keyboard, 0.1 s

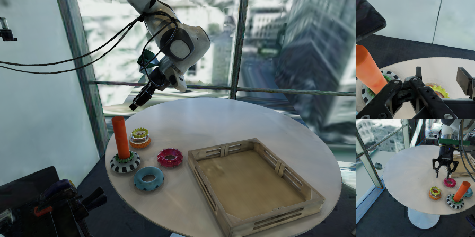R -168 305 683, -74 68 2, 1 -2 100, 52. Camera 495, -1 48 88, 100 1 0

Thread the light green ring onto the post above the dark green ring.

> d1 f2 z3
